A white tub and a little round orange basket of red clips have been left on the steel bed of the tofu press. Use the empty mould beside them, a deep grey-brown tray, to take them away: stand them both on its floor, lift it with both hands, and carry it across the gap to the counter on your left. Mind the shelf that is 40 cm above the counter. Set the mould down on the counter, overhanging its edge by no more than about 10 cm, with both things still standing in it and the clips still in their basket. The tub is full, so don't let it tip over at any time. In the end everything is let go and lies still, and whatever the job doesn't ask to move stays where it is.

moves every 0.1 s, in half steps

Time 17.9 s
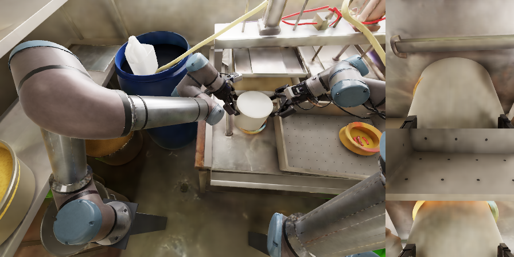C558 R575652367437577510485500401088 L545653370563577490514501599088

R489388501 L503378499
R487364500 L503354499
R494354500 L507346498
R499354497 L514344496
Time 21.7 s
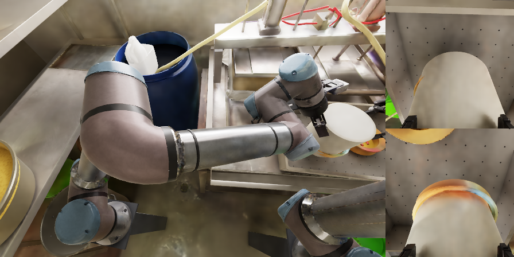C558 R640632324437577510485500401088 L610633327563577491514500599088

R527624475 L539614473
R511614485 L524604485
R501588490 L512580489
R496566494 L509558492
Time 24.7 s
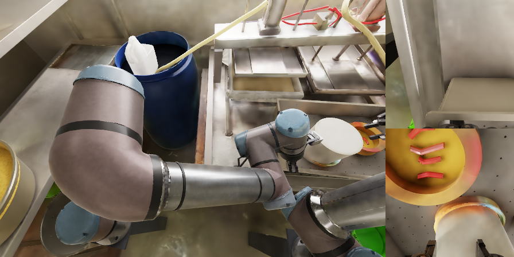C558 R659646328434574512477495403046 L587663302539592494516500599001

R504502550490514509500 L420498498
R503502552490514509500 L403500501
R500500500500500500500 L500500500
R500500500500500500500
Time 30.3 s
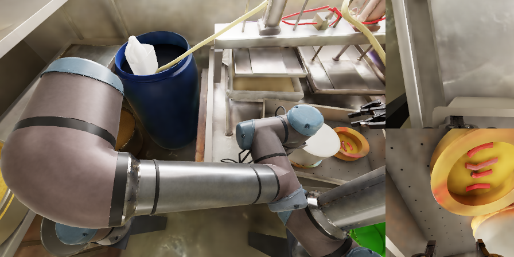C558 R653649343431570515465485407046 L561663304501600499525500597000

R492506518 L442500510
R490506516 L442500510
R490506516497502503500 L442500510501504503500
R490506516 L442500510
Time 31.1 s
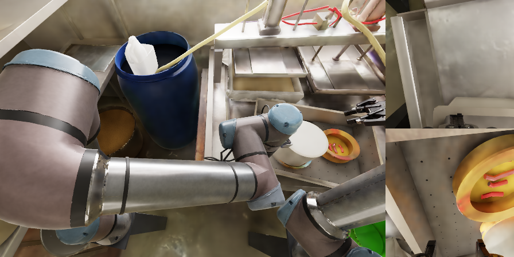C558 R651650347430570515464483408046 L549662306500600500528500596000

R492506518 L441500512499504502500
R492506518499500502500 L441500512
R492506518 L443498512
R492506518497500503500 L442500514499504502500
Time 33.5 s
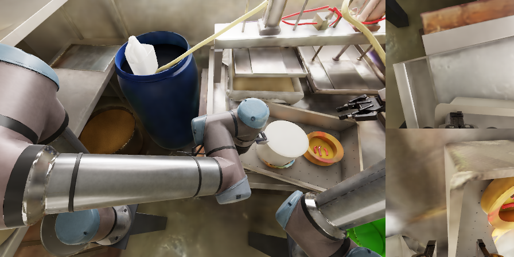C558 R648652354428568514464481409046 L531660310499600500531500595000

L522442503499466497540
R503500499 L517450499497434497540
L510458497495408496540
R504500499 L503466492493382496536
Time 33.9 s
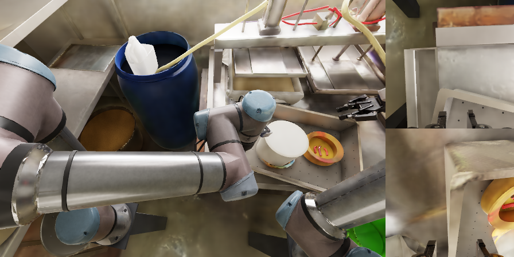C558 R648652354428568514464481409046 L533654310501600499508501600033

R504500499 L499470491492364493521
R504502499 L497474490494354492507
R503502499 L495478490497348490506
R503502499 L493484489501346490500
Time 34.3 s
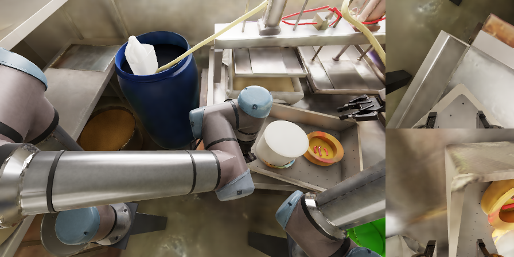C558 R649652354428568514464481409046 L533651309505600498451504587046

L494486487506344489500
R503502499 L494492487515344488500
L496494488521344488500
R502502501 L496498488527346488500
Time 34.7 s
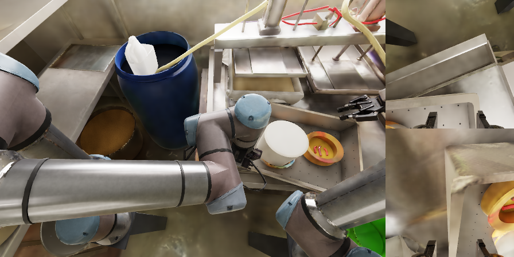C558 R649652354428568514464481409046 L533650307507599507408504540046

L494502487533346490500
R500502500 L494506487541346491500
R500502500 L492508487546346495500
L492512487552346497500
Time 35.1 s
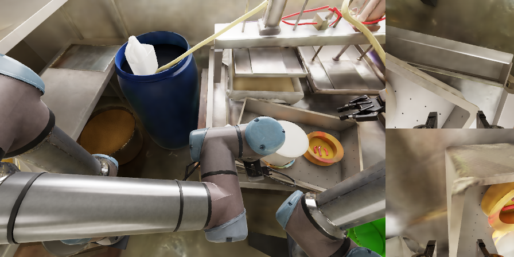C558 R649652354428568514464481409046 L532650306500597524402505481046

R500502500 L494514487556344498500
R501502498498502499500 L494514485559346499500
L494514485561346500500
L494514485556362502500
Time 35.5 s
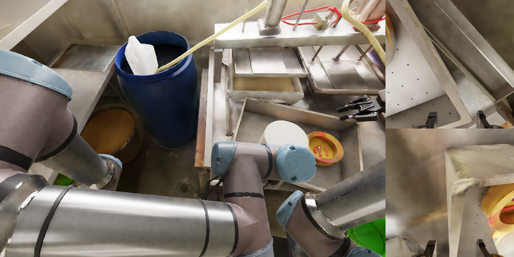C558 R649653354428568514464481409046 L531652304481590538428514431046

R500500500 L494512485550378502500
R502500501 L495508490537412502500
L496504492525444500500
L499502497515470501500
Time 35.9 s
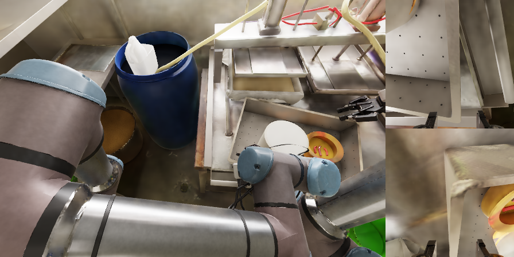C558 R649653354428568514463480409046 L531653303464583541461527412046

L498500499508486501500
L500500500504494501500
hold
hold
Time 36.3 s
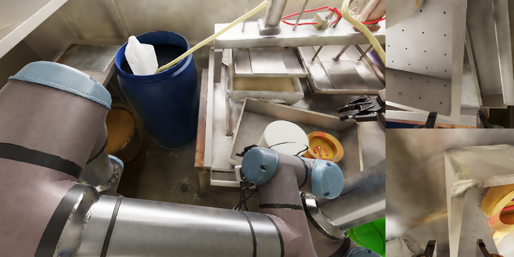C558 R650653354428568514463480409046 L531653303461582542465529411046

hold
hold
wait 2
R499506497 L502508501
R499514496 L503514503
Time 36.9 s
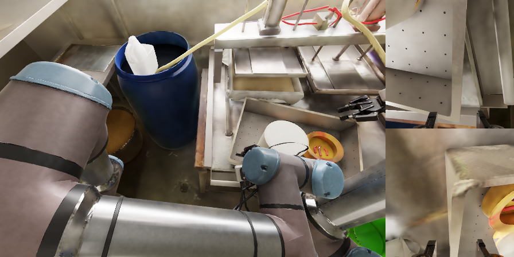C558 R650653354429568514463481409046 L531653303461582542465529411046

R500520494 L503522503
R498528493 L502528505
R499530491 L502530507
R498532493 L501532509
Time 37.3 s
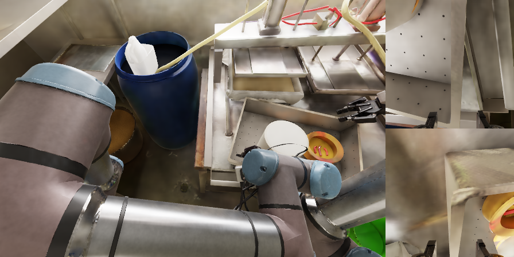C558 R650655353429568515463481409046 L532656303462582542465529411046

R498532493 L501532509
R498532493 L501532509
R498532493 L501532509
R496534492 L501532511
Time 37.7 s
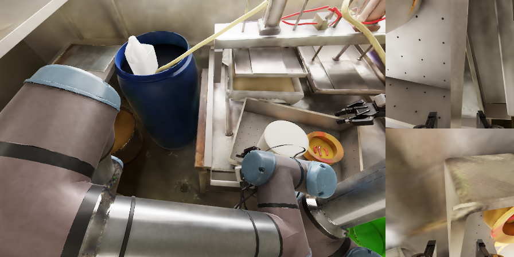C558 R650659352429568515463481409046 L532660304462582542465529411046

R496534492 L501532511
R496534494 L501532511
R496532494499500502485 L501532511500498500485
R496532494499500502485 L501532511500498500485
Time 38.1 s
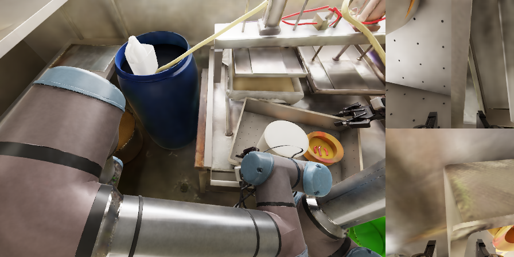C558 R649662352428568514463481409046 L532663305462582542465529411046

R498532495500500500485 L501532511500498500485
R498532493 L501532511
R498524495500500500481 L499524508500500500483
R498516495500500500489 L499516504500500500489
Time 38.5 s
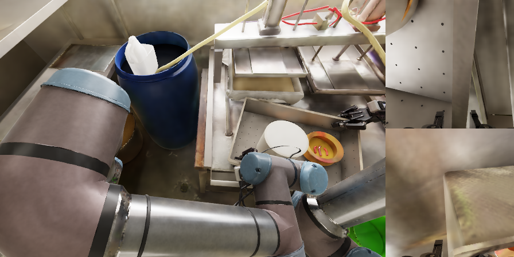C558 R649666351429568515463481409031 L533667306462582542465529411031

R499510497500500500469 L497508503500500500469
R498504499499500502469 L497504501500500500469
R498504499499500502474 L497502501500498500475
R498502499499500502480 L497500501500498500480
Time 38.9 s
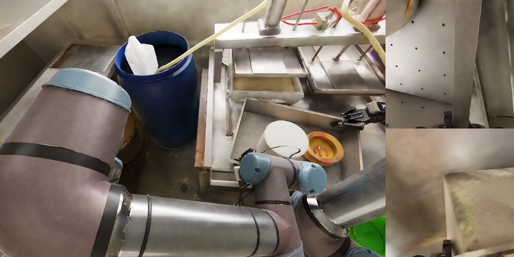C558 R649666351428568515463481409013 L533667307462582542465529411012

R498502499500500500487 L496502499500498500488
R498502499500500500488 L496502499500498500488
R498502499500500500488 L496502499500498500488
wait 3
R498500499 L496498499
R500496500 L498496499
R500492500 L498492499
R500488500 L498488499
R500482500 L501482498
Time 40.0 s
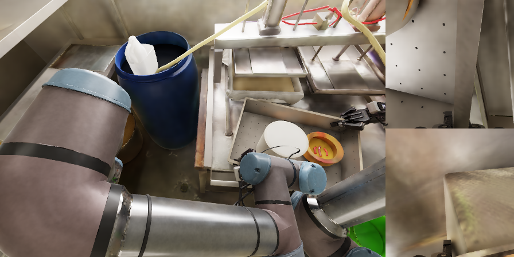C558 R649666351428568514463480409013 L532667306461582542466529411013

R502476501 L504476499
R503470503 L506470500
R505464504 L506466500
R505466504 L508466501
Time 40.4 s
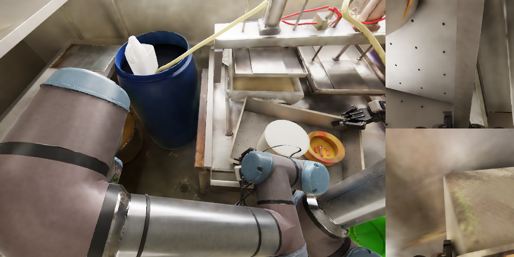C558 R649664350428568514463480409012 L533665306461582541466529411013

R506466502 L508468501
R504474501 L506474500
R504480501 L506480500
R501486503 L504484501
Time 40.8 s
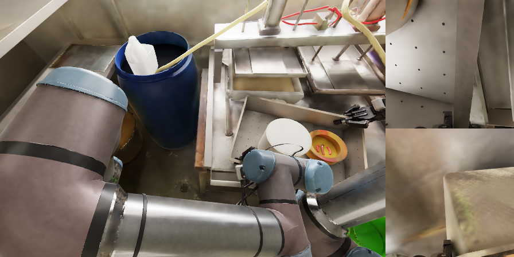C558 R649662350428568514463480409012 L533663306461582541466529411013

R501488503 L504488501
R501490503 L504490501
R501490503 L504490501
R501492503 L504490501
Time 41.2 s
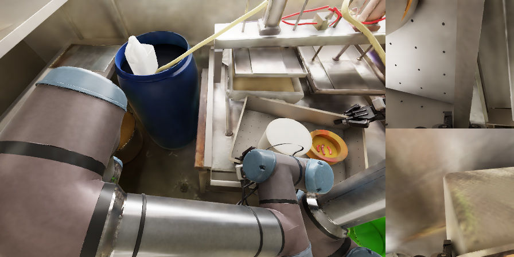C558 R649661350428568514463480409012 L533662306461582541466529411013

R501494503 L504492501
R501496503 L504492501
L504494501
L502496501
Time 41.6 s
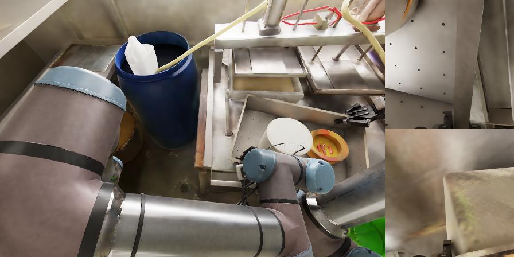C558 R649660351428568515463481409013 L533661306461582541466529411013

L502496501
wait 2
R494498500 L496494499
R489494501 L492490499
R475482500500498500490 L478478497
R462472500 L466470495
R439456500499496502490 L446454492
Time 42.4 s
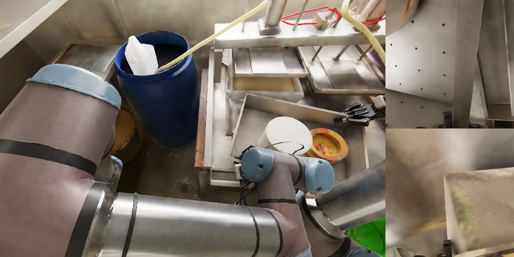C558 R647658351428568515464481409013 L531659306461582541466529411013

R420442500 L427440490500498500490
R393424504497494501490 L401422492
R373410506 L381408495
R351396510 L357394504
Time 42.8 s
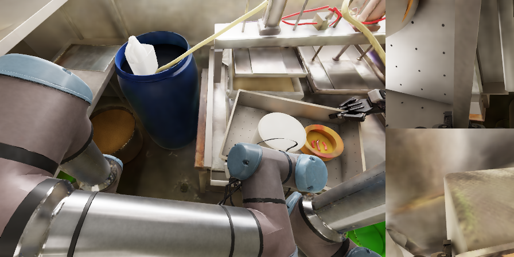C558 R636649352428568513465481408013 L521650305461582541467529410013

R337388512 L341386514
R327384517500502500490 L325384529
R322384522500504500490 L316384545500504500490
R321390528500508500490 L308392568502508501490
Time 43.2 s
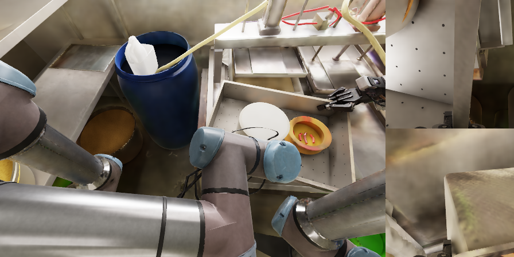C558 R616636354428568513465481408013 L501636308461583541466529410013

R320396532499512502490 L304398585502512501490
R321404536499516502490 L300408603502516501490
R320412540499518502490 L298414615500518500490
R319420542499520502490 L295424625500518500490
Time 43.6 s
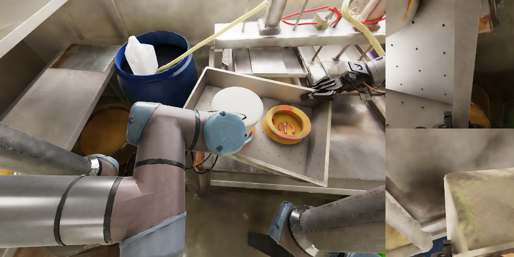C558 R595624359429568517460481411013 L477624320464582544461529413013

R318426544500520500490 L294430628500520500490
R314436543500520500490 L291440630500520500490
R310442543500520500490 L292446628502520501490
R304452541500518500490 L288454620502518501490
